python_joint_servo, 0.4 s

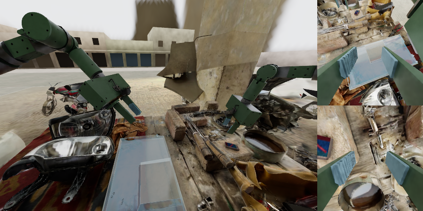R joints 45 56 -42 -83 131 73 -51, 570 -365 107, 13 15 -98, 99 -13 11, 58. L joints -34 63 -9 -95 -140 73 23, 443 81 251, -12 -63 -76, -99 17 1, 48. Torso joints 466. Base. Camera 132 -3 430, 91 0 -42, 0 -100 0
right.servo_j([0.790, 0.977, -0.739, -1.451, 2.285, 1.274, -0.884])
right.gripper.move(0.058)
left.servo_j([-0.601, 1.092, -0.154, -1.666, -2.451, 1.266, 0.396])
left.gripper.move(0.048)
torso.move(0.466)
base.move(0.000, 0.000, 0.000)

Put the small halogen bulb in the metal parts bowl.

right.servo_j([0.583, 1.191, -0.649, -1.190, 2.220, 1.435, -1.134])
left.gripper.move(0.047)
base.move(0.000, 0.000, 0.005)
